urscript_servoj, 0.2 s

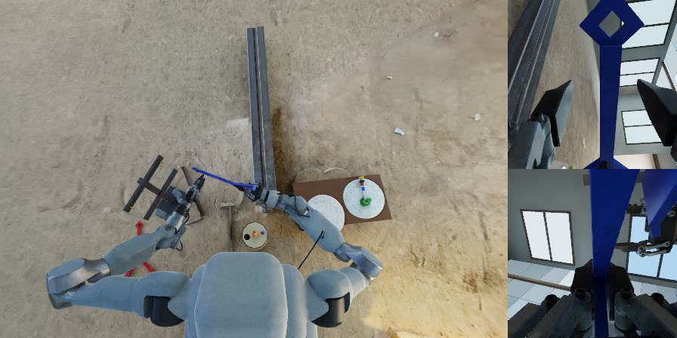R joints -46 51 -21 93 -140 -19 30, 433 72 399, 34 94 9, -94 34 0, 9. L joints 50 -12 38 -112 -148 -19 42, 459 217 412, 88 -47 -3, -2 -9 100, 54. Camera 79 -26 1516, 36 1 -93, 0 -100 -1
servoj([-0.8065, 0.8908, -0.3632, 1.6200, -2.4467, -0.3387, 0.5250]) # right
rq_move(232) # right
servoj([0.8715, -0.2026, 0.6581, -1.9473, -2.5884, -0.3278, 0.7290]) # left
rq_move(118) # left

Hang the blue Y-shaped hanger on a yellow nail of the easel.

rq_move(255) # right
servoj([0.8440, -0.2351, 0.6459, -1.9327, -2.5784, -0.3261, 0.6935]) # left
rq_move(116) # left
